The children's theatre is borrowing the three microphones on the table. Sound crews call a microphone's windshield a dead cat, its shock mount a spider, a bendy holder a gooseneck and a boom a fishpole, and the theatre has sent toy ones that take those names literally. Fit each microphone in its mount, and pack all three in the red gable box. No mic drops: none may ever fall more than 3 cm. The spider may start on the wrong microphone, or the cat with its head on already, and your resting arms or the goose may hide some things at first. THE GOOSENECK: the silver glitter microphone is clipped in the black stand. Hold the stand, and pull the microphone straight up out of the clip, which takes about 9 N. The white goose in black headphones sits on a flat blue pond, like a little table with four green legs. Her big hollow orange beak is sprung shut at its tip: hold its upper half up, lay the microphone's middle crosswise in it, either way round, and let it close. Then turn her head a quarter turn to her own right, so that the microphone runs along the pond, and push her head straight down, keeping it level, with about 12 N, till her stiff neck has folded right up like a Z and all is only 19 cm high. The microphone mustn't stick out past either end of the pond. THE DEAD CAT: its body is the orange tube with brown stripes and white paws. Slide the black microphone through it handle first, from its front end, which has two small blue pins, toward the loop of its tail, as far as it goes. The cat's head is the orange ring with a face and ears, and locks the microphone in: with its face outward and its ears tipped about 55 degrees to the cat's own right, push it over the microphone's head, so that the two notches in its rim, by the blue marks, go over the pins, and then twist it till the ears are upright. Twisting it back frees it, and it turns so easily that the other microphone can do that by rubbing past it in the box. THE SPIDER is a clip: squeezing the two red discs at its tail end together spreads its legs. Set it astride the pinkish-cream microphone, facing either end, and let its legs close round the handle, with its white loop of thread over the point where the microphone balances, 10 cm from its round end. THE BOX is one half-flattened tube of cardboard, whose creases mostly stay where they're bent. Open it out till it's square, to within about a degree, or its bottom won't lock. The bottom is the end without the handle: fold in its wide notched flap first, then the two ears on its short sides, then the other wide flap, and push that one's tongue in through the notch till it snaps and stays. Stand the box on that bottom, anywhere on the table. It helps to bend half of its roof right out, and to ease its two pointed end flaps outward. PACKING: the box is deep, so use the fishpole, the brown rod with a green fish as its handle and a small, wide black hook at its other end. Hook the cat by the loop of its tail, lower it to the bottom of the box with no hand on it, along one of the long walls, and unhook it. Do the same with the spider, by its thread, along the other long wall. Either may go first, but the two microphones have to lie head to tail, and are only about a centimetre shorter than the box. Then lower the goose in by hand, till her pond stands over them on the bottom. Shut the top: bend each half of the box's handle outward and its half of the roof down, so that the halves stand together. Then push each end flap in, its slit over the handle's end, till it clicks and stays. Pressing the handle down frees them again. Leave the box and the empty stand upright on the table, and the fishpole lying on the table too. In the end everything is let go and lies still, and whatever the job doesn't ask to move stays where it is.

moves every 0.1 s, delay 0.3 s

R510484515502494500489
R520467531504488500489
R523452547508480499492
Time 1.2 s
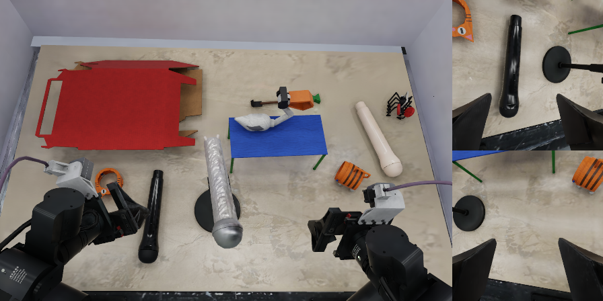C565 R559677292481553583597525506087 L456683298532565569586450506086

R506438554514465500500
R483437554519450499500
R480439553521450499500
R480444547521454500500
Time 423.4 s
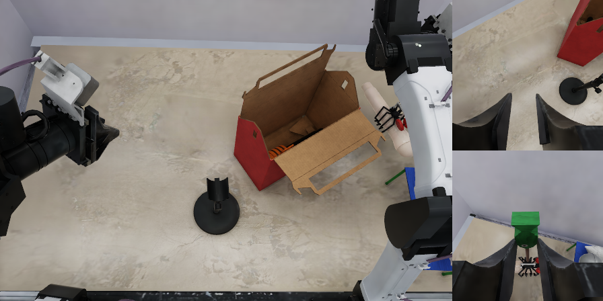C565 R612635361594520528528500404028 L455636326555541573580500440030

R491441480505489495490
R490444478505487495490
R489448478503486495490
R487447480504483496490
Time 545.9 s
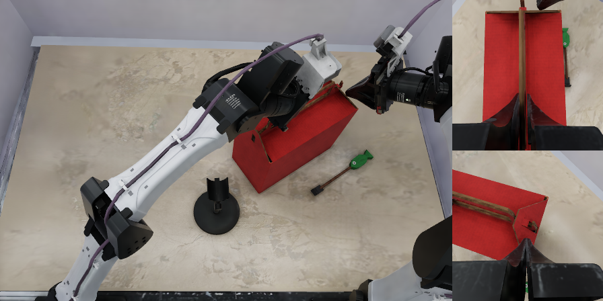C565 R571657359427541554561505579000 L544657348571555543552499415015

R506498505 L493520495495500506500
R507498505 L493522493495500507500
R507499505 L484515488496500505500
R507498505 L475507484497499502500
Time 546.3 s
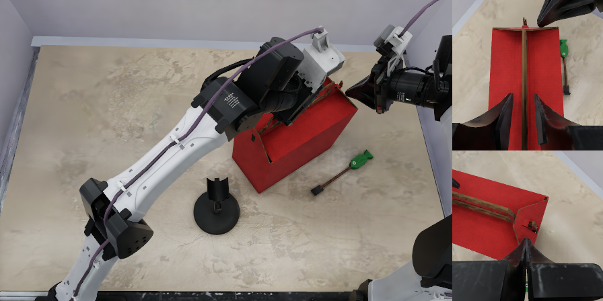C565 R571657359427542554561505579000 L546654349573550546553500415026

R507499505 L465499479497499501500
R507499505 L463475476501499497500
R507498506 L463461478504499494500
R507498506 L463465478504499494500
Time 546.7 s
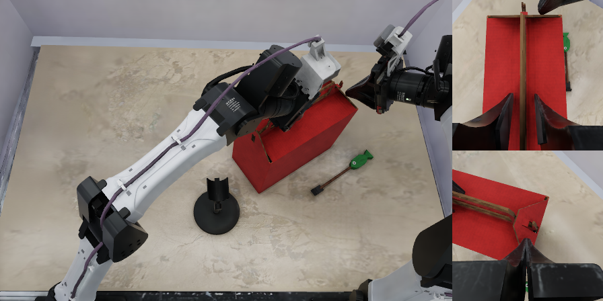C565 R571657359426542553561506579000 L544660347572554544553499415026

R507499506 L462477478501499496500
R507499506 L464487477499499498500
R507499506 L463496476498500500500
R507499506 L462501474497500501500
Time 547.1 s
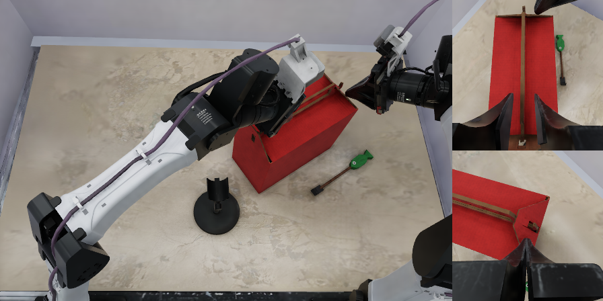C565 R571657359426542553561506579000 L536648341575546548554500416026

R507499506 L460504473497501502500
R507499506 L461506474497502502500
R507499505 L468508479497502503500
R506499503 L474517482497502504500
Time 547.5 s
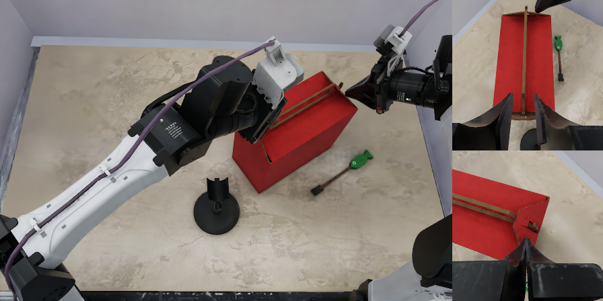C565 R570657359426541553560506580000 L527643336576542550555500416026

R507499503 L479524484496502505500
R507499503 L480531484495503506500
R507499503 L483526487496503506500
R507499503 L485522489497502505500
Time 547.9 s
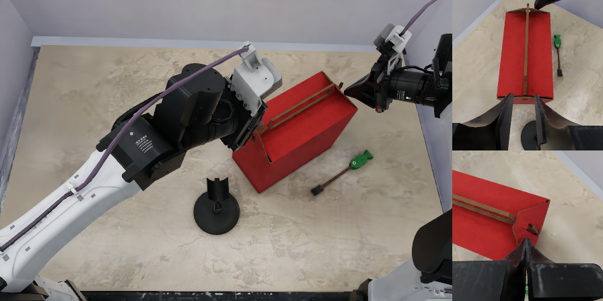C565 R570657359424540552558507581000 L520640332577539551555500417026

R507499503 L487520490497502505500
R507499503 L487523490497502505500
R506499503 L488525490496502506500
R504499502 L488526490496502506500
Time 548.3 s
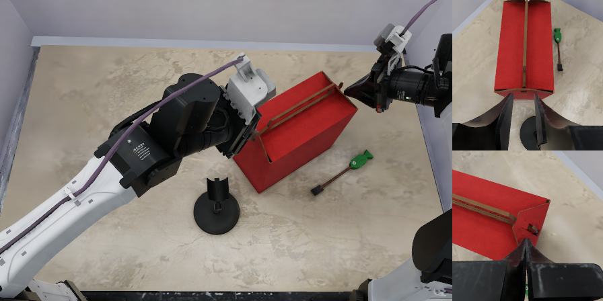C565 R570657359424540551558507581000 L519644330576540550555499417026

R502499502 L488524490496502506500
R501500502 L488521490497502505500
R501500502 L488518490497502505500
R502500502 L488516490497502505500
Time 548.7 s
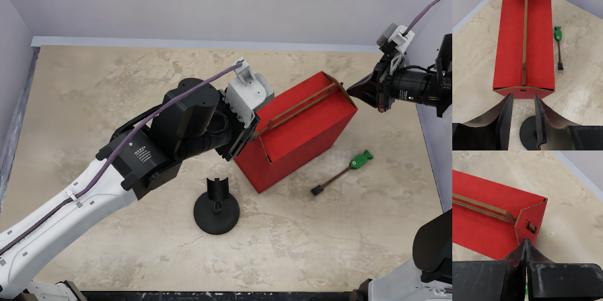C565 R571657360424540552559506581000 L519646330576541550555499417026

R502500502 L488514490497502505500
R501500502 L488515490497502505500
L488515490497502506500
L488516490496502506500
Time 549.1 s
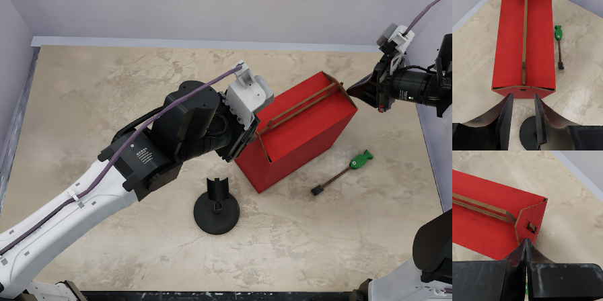C565 R571657360424540552559506581000 L519647330576540550555499417026

L488516490496502506500
L488516490496502506500
L488516490496502506500
L488516490496502506500
L488516489496502506500
L488516490496502506500
L489515491496501505500
L492513494497501504500
L492513495497501504500
L493512495497501504500
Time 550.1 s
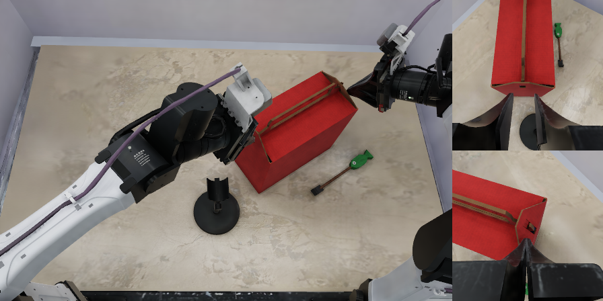C565 R571657360425540552559506581000 L518648329576541550555500416026

L493512495497501504500
L493511495497501504500
L493512495497501504500
L493512495497501504500
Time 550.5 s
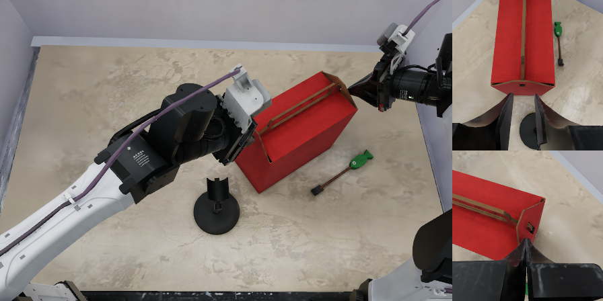C565 R572657360425540553559505580000 L517648328576542549555500416026

L493511495497501504500
L493511495497501504500
L493511495497501504500
L493511495497501504500
L493511496497501503500
L494510496498501503500
L494509496498501503500
L495508496
L496507496
L496507497
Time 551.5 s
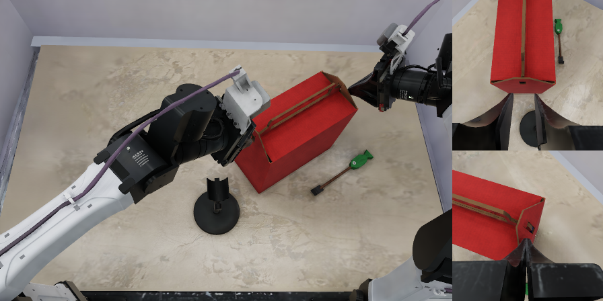C565 R572657360425540553559505580000 L517649328576543549554499416026

L496507497
L496506497
L496506497
L496506497
L496506497
L496506497
L496505497
L497505497
L497505498
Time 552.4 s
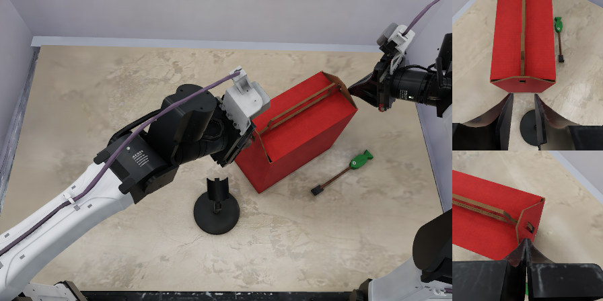C565 R572657360425540553559505580000 L516650328576544548554500416026

L497504498
L497504498
L497504498
L497504498
L497504498
L497504498
L498504498
L499503499
L500502499
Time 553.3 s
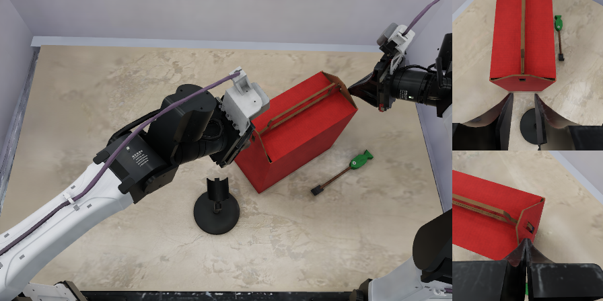C565 R572657360425540553559505580000 L516650328575545548554500416026

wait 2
L503509504
L507516507500502500500
L510520511
L513521515
R497501498 L519512518
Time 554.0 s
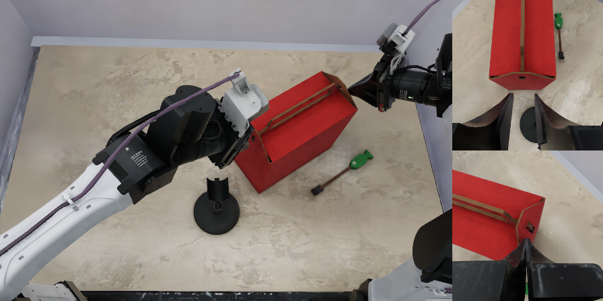C565 R572657360425540553559505580000 L515652327575546547554499416026

R494502496 L523506518502501498500
R494502496 L520502514
R494498496 L520494513503501497500
R493497496 L520489511504500497500
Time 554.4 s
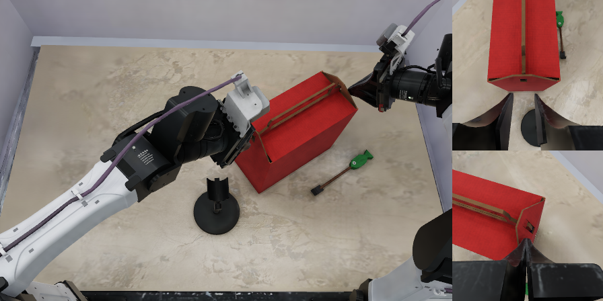C565 R572657360425540553559505580000 L517656329575547546553499415026

R491498495 L522489512504500497500
R490499494 L523494512503500497500
R491499495 L519498511502500498500
R490499495 L518499510
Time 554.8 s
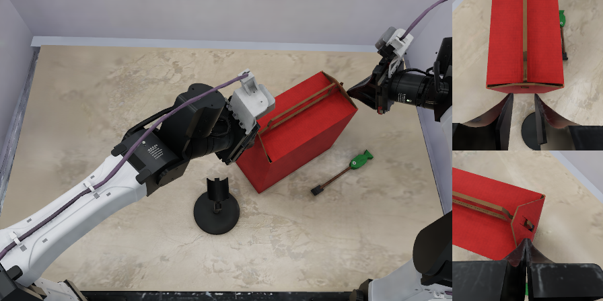C565 R572658360426540554560503580000 L519657331575547546553499415026

R490499494 L518499510502499498500
R490499494 L517497510503499498500
R490500494 L516500509
R490500493498499502500 L515502509501499498500
